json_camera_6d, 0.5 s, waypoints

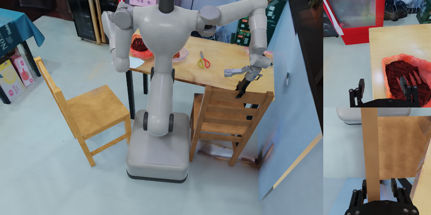R 455 -87 1383, -21 59 78, 9 -78 61, 46. L -274 -624 1777, 26 -14 95, 94 25 -22, 71. Camera 1073, 3 -67 -74
{"right": {"position": [0.455, -0.087, 1.383], "rotation": [-0.973, -0.203, -0.113, 0.093, -0.784, 0.613], "gripper": 0.046}, "left": {"position": [-0.274, -0.624, 1.777], "rotation": [0.208, -0.958, -0.195, 0.942, 0.250, -0.224], "gripper": 0.071}}

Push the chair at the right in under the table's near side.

{"right": {"position": [0.456, -0.094, 1.399], "rotation": [-0.974, -0.197, -0.115, 0.104, -0.832, 0.545], "gripper": 0.045}, "left": {"position": [-0.274, -0.624, 1.777], "rotation": [0.208, -0.958, -0.195, 0.942, 0.250, -0.224], "gripper": 0.071}}
